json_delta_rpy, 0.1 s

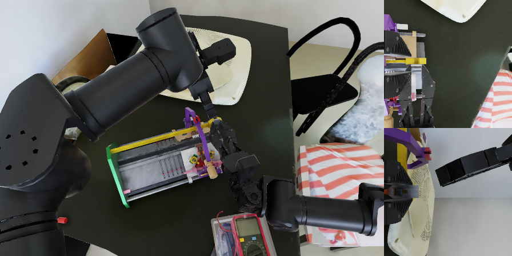R 544 -61 168, 98 19 2, 19 -98 0, 22. L 554 -34 239, 6 -31 -95, -98 -18 -1, 25. Camera 142 78 750, 57 -8 -82, -13 -99 0

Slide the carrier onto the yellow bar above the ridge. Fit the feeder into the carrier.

{"right": {"position": {"x": -0.2, "y": 0.6, "z": -1.3}, "grip": 0.00}, "left": {"grip": 0.24}}
